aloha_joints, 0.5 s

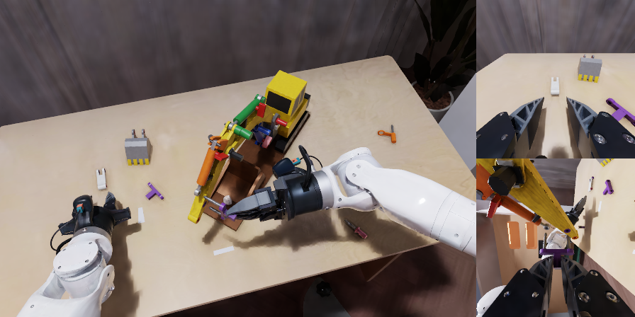R joints -57 -39 30 -92 123 50 25, 354 4 189, -1 100 -5, 3 -5 -100, 12. L joints 82 -43 -55 -93 -58 11 26, 529 287 38, 87 2 -50, 2 -100 1, 37. Camera 84 62 819, 52 -12 -84, -23 -97 0
[1.439, -0.748, -0.964, -1.627, -1.014, 0.188, 0.462, 0.44, -0.990, -0.686, 0.519, -1.600, 2.141, 0.874, 0.434, 0.14]

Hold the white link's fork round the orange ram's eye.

[1.406, -0.789, -0.954, -1.571, -0.999, 0.177, 0.465, 0.45, -0.990, -0.686, 0.519, -1.600, 2.141, 0.874, 0.434, 0.00]
